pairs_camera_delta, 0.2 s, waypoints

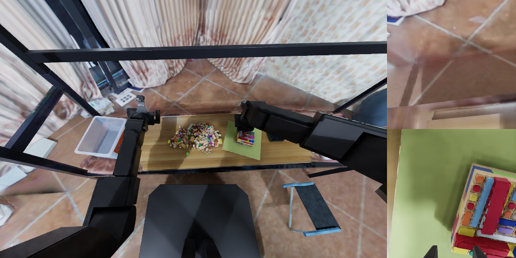R 236 7 617, 1 50 86, 100 6 -5, 23. L -239 -92 636, -8 -49 87, 99 6 12, 99. Base. Camera 622, -1 -50 -87

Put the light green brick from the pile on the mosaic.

R: position x=-60 y=+9 z=-5 rotation rx=-0.3 ry=-5.7 rz=-9.1 grip=+1 | L: position x=+0 y=+0 z=+0
